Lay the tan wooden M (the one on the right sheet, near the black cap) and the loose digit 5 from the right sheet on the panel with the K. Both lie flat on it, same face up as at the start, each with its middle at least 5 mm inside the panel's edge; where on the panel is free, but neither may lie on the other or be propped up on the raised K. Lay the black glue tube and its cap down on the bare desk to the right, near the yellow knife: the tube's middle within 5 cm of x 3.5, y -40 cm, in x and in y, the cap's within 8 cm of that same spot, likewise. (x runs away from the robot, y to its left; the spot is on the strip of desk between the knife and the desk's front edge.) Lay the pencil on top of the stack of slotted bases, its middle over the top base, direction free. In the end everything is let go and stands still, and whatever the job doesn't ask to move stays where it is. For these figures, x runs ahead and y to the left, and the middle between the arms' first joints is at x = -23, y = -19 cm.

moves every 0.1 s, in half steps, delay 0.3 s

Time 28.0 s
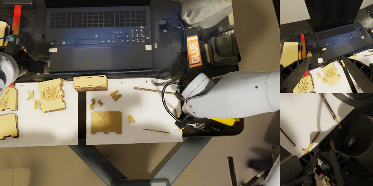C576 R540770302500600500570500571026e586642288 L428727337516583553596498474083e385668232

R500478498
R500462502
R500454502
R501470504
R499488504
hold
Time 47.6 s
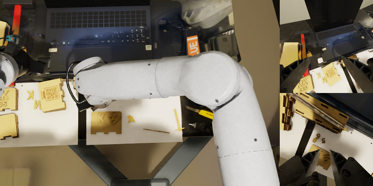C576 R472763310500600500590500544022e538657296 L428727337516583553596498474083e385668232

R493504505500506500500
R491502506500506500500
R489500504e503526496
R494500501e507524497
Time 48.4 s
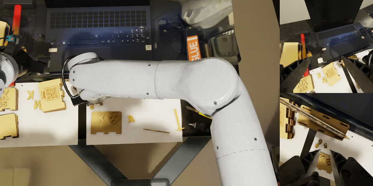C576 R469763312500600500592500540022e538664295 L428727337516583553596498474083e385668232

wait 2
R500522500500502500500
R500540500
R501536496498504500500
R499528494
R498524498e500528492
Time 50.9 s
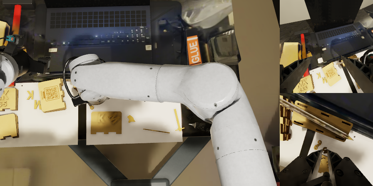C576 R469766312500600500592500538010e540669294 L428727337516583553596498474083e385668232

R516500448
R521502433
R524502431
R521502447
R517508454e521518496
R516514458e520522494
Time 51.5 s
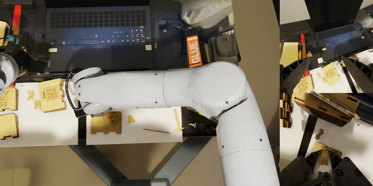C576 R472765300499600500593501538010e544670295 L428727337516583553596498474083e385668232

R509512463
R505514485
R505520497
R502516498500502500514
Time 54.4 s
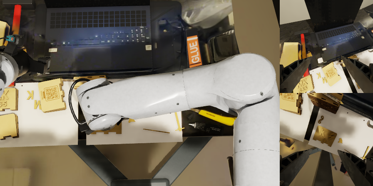C576 R478746292500600500593500538069e553662297 L428727337516583553596498474083e385668232

hold
hold
hold
hold
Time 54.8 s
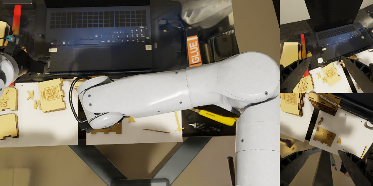C576 R478746292499600500593501537069e554661297 L428727337516583553596498474083e385668232

hold
hold
hold
hold
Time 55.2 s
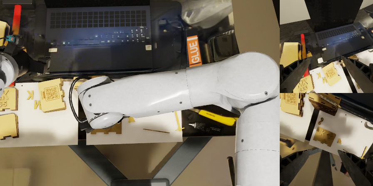C576 R478746292499600500593501538069e554661297 L428727337516583553596498474083e385668232

hold
hold
hold
hold
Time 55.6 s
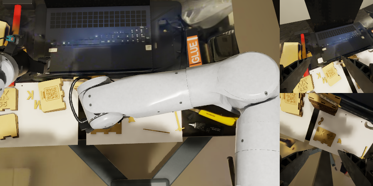C576 R478746292499600500593501538069e554661297 L428727337516583553596498474083e385668232

done
